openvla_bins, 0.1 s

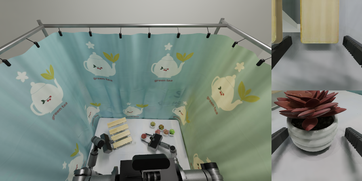R 97 505 1228, -78 -9 61, 53 -61 59, 78. L -224 553 1140, 34 54 77, 39 66 -64, 72. Camera 1250, 0 -70 -72

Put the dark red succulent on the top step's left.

127 128 128 128 128 128 215 128 129 129 128 128 128 200
